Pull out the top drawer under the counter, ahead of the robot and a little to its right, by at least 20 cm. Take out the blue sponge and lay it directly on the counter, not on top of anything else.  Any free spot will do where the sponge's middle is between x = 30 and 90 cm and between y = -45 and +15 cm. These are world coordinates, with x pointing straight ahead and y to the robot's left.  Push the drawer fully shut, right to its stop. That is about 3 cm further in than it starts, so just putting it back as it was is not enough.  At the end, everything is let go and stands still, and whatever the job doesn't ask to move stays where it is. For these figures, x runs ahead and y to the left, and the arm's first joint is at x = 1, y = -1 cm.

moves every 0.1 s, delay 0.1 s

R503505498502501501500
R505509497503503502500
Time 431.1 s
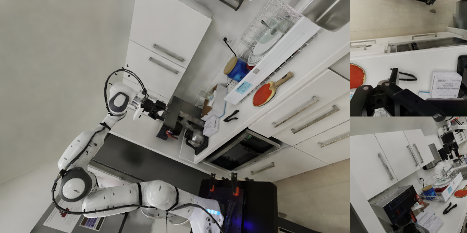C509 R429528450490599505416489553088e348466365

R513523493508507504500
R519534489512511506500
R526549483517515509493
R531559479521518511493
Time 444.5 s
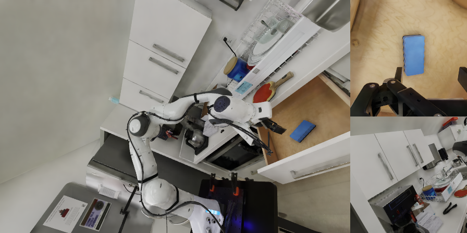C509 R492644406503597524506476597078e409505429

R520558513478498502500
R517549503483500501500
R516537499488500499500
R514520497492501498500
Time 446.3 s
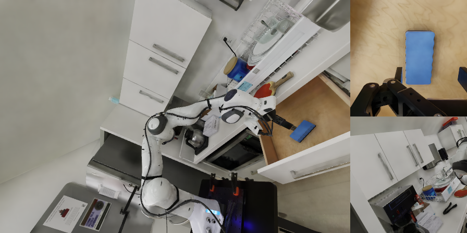C509 R498663412500600500503500600078e410526440

R505537493
R505546495
R505550497
R506542500
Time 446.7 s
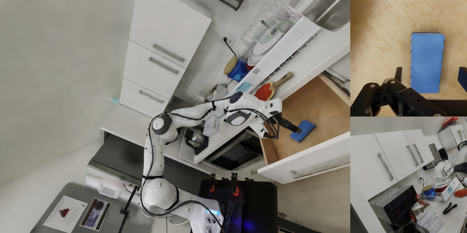C509 R498671409499600498503502600078e412532439

R506534503
R506520504
R506510506503500498500
R506504506503500499500
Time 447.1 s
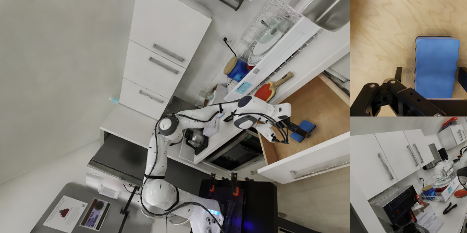C509 R498681408499600497503503600078e415539438

R505501506503500499500
R504501505503500499500
R502501503
R501502503503500499460
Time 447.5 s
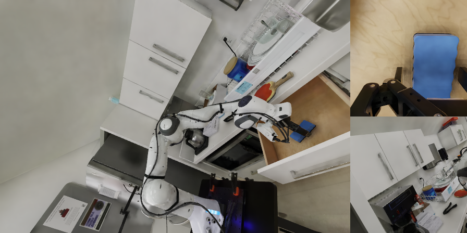C509 R499681409499600498503502600078e415540437

R501501502502500500460
R500500502501499500460
R500499501501499500460
R499499501500499500460
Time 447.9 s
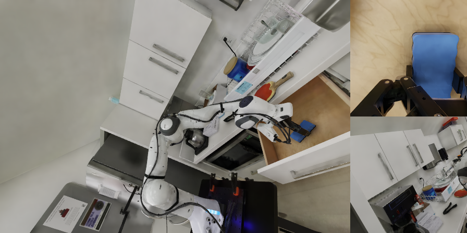C509 R499682409500600500504500600050e416540437

R499499501500500500460
R499499501500500500460
R499499501500500500460
hold
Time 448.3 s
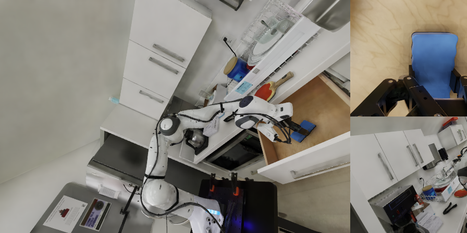C509 R499682410500600500503500600047e416540437

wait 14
R499493499500499500490
R499487500501498499490
R500469500502495499490
R500452500502492498490
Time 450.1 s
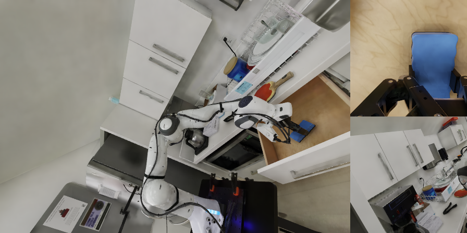C509 R499681410500600500502500600047e416538436

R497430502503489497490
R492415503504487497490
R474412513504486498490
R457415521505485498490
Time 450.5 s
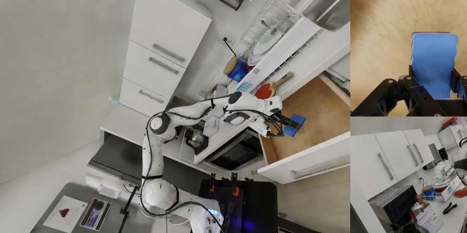C509 R501660411505600504490497599047e410521436

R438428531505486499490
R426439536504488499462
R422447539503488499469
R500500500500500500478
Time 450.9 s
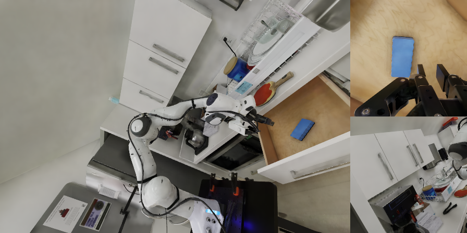C509 R487644420506599509478493597020e400503435

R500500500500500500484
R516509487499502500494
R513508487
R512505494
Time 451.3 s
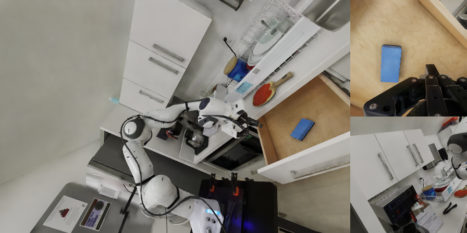C509 R481641422506599511477491597000e395496433

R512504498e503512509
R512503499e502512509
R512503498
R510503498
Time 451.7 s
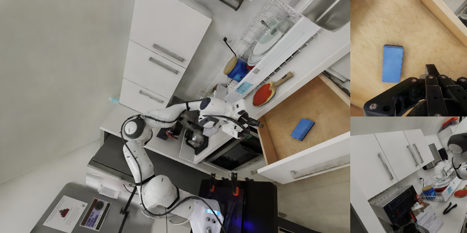C509 R482641422506599510477491597000e396497433

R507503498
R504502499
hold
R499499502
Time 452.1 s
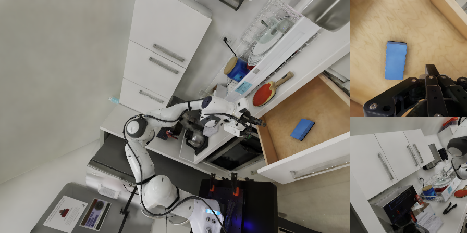C509 R485642421506599509476493597000e397499435

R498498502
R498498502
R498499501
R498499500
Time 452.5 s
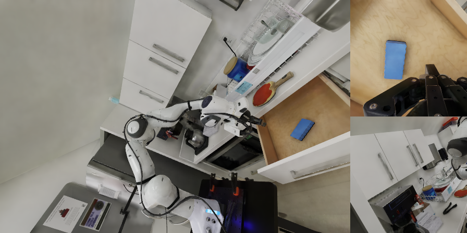C509 R485642422506599509476493597000e396500435

R498499499
R498499499
R502503497500501501514
R506506495499502501508
R520516487497504502531
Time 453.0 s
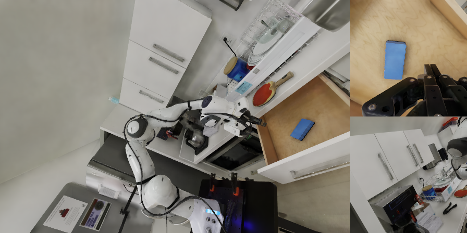C509 R485642422506599509477493597012e397501436

R533525480495505503523
R549539471493507505540
R559550465490507506540
R552562468491506505540
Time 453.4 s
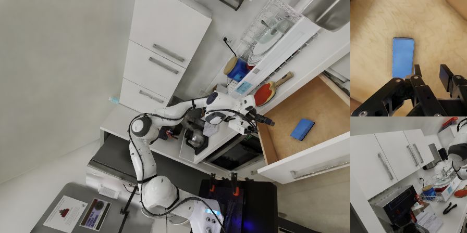C509 R492647417504600506483495598037e402507437

R542571476492504504537
R526574486495502503526
R516571494496500502517e530558489
R512564499498500501505e525549488
